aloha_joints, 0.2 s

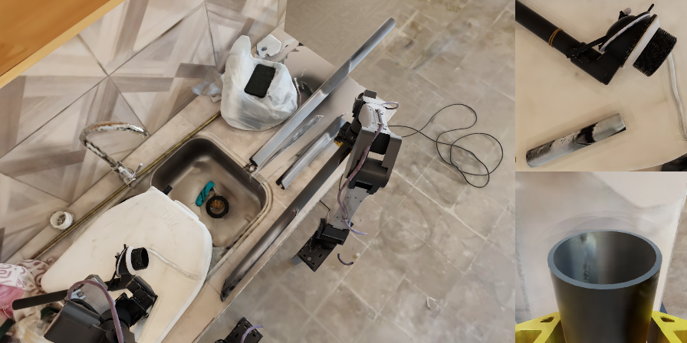R joints -64 111 76 -60 0 25, 147 -529 48, -2 7 -100, -100 -1 2, 40. L joints 12 76 98 -85 6 12, 270 267 323, 47 -1 -88, -3 -100 -1, 94. Camera 69 30 1071, 23 -25 -94, -74 -67 0
[0.205, 1.330, 1.711, -1.478, 0.109, 0.210, 1.00, -1.121, 1.938, 1.332, -1.041, -0.004, 0.436, 0.43]

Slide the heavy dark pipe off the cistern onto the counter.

[0.205, 1.330, 1.711, -1.478, 0.109, 0.210, 1.00, -1.156, 1.984, 1.415, -1.033, 0.007, 0.385, 0.00]
